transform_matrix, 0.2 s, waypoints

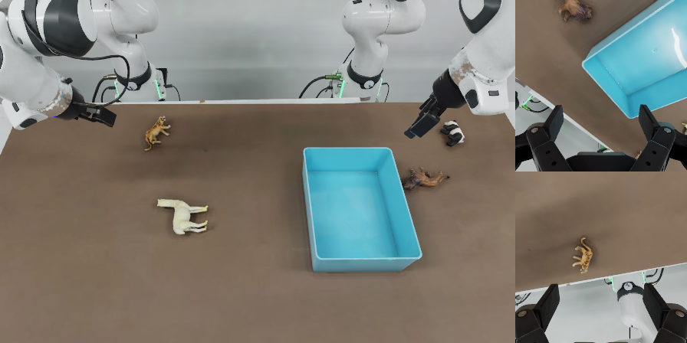R 409 -391 217, -44 12 -89, -28 -96 2, 88. L 485 355 273, -21 -18 -96, 79 -61 -6, 88. Camera 1049 -42 888, -58 5 -81, 4 100 3
right matrix: 0.851 -0.280 -0.445 0.409 -0.256 -0.960 0.116 -0.391 -0.459 0.015 -0.888 0.217; gripper: 0.088
left matrix: 0.574 0.793 -0.207 0.485 0.775 -0.607 -0.177 0.355 -0.266 -0.059 -0.962 0.273; gripper: 0.088

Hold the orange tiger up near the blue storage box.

right matrix: 0.790 -0.375 -0.485 0.392 -0.322 -0.927 0.194 -0.373 -0.522 0.003 -0.853 0.183
left matrix: 0.438 0.882 -0.171 0.471 0.847 -0.469 -0.251 0.332 -0.302 -0.035 -0.953 0.268
